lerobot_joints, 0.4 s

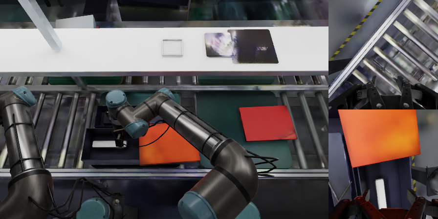R joints 131 -70 91 -107 -81 -43, 335 219 170, -15 9 -98, -98 11 16, 88. L joints 122 -88 98 -100 -90 82, 350 680 266, 0 0 -100, 77 64 0, 54. Camera -6 0 1153, 45 2 -89, 1 -100 -2
{"right_j1.pos": 130.8, "right_j2.pos": -70.5, "right_j3.pos": 91.1, "right_j4.pos": -107.1, "right_j5.pos": -80.6, "right_j6.pos": -43.0, "right_grip.pos": 100, "left_j1.pos": 122.3, "left_j2.pos": -88.1, "left_j3.pos": 98.2, "left_j4.pos": -99.9, "left_j5.pos": -89.8, "left_j6.pos": 82.4, "left_grip.pos": 62}

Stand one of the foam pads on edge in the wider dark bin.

{"right_j1.pos": 115.0, "right_j2.pos": -87.7, "right_j3.pos": 97.9, "right_j4.pos": -86.1, "right_j5.pos": -61.0, "right_j6.pos": -50.3, "right_grip.pos": 100, "left_j1.pos": 122.3, "left_j2.pos": -88.1, "left_j3.pos": 98.2, "left_j4.pos": -99.9, "left_j5.pos": -89.8, "left_j6.pos": 82.4, "left_grip.pos": 62}
